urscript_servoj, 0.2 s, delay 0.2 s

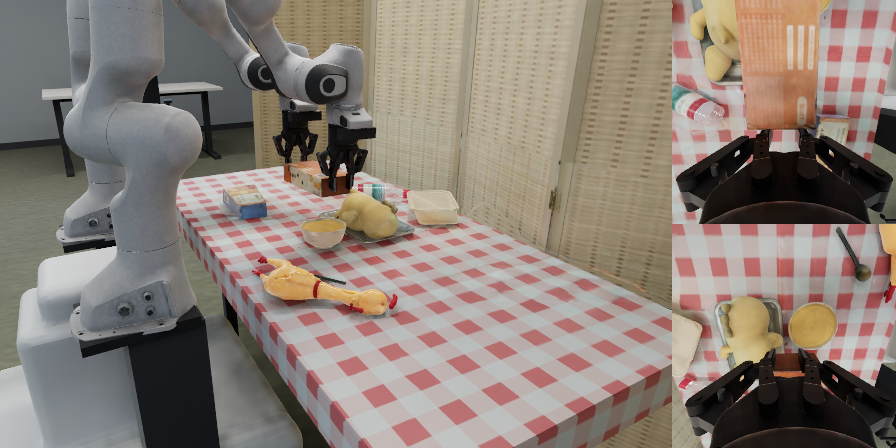R joints 36 8 -21 -133 10 140 55, 499 -104 150, -1 6 -100, -100 5 1, 36. L joints 0 6 -12 -135 -1 139 36, 489 138 151, -3 -3 -100, -100 3 3, 36. Camera -124 -1156 501, 47 81 -35, 87 -50 -1
servoj([0.6367, 0.1400, -0.3688, -2.3203, 0.1799, 2.4482, 0.9679]) # right
rq_move(147) # right
servoj([0.0010, 0.0966, -0.2135, -2.3585, -0.0229, 2.4299, 0.6208]) # left
rq_move(147) # left

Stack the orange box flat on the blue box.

servoj([0.7453, 0.0766, -0.2782, -2.4067, 0.1533, 2.5158, 1.1998]) # right
servoj([0.0524, -0.0080, -0.1753, -2.5017, -0.1320, 2.4893, 0.8363]) # left
rq_move(146) # left
